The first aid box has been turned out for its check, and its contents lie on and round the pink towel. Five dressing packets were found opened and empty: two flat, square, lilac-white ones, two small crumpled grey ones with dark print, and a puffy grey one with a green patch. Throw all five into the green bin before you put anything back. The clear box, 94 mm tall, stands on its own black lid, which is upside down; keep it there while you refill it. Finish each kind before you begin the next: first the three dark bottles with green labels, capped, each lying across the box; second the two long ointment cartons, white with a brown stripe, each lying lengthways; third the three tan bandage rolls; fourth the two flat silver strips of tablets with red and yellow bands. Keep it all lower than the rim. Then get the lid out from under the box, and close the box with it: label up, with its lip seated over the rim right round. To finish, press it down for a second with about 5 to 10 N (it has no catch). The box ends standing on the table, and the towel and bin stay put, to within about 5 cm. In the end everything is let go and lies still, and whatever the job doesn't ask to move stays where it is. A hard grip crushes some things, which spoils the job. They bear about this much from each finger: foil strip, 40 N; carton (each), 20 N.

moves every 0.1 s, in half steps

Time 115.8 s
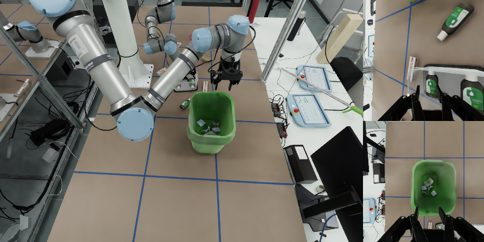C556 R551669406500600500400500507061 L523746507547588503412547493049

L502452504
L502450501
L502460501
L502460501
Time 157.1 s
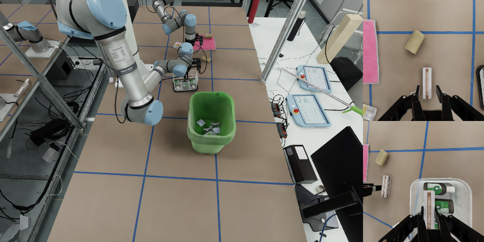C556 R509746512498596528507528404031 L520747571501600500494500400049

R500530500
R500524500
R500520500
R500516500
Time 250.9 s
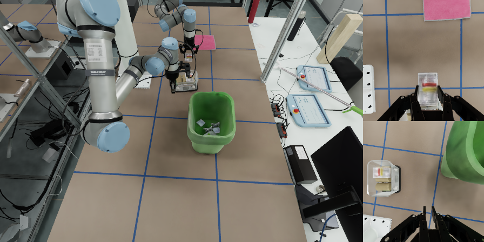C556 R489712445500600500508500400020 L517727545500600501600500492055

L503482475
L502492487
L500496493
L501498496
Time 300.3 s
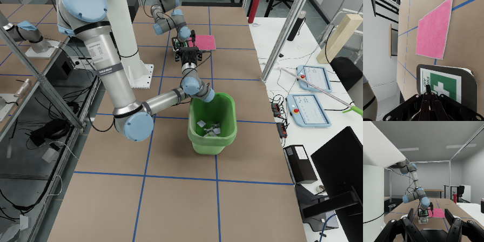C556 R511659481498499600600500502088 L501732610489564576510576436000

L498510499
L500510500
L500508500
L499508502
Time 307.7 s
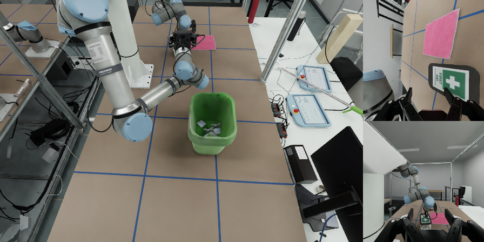C556 R503644491498500600600500502088 L501713610489565575509576436088

hold
hold
hold
hold
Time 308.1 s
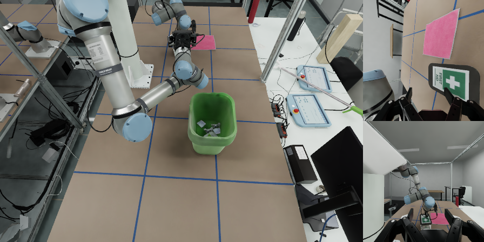C556 R503644491498500600600500502088 L501713610489565575509576436088

hold
hold
hold
hold
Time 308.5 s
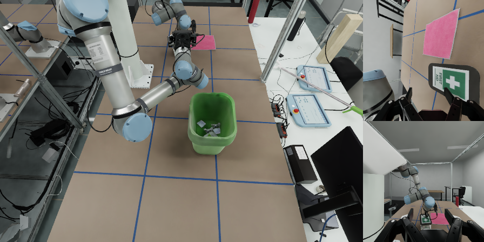C556 R503644491498499600600500502088 L501713610489565575509576436088

hold
hold
hold
hold
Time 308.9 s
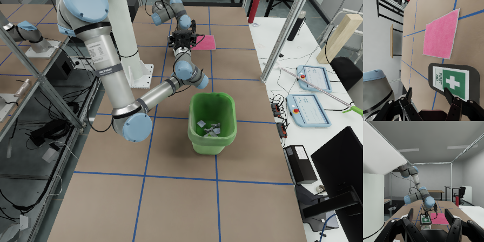C556 R503644491498499600600500502088 L501713610489565575509576436088

hold
hold
hold
hold
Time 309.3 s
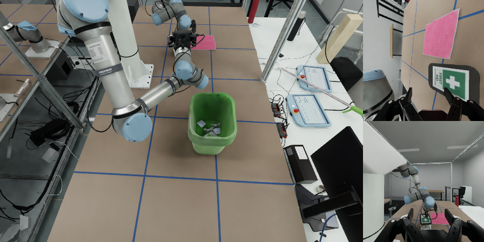C556 R503644491498500600600500502088 L501713610489565575509576436088

done
